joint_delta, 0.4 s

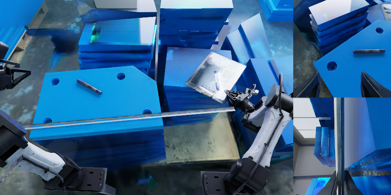R joints -33 170 75 82 -73 76, 452 -379 54, 76 65 -7, -4 -5 -100, 9. L joints 53 94 89 -77 53 79, 297 441 415, 69 -42 -60, -51 -86 2, 55. Camera -72 8 888, 50 3 -87, 4 -100 -2

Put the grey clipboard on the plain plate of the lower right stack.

R488491473468482464563 L500500500500500500499
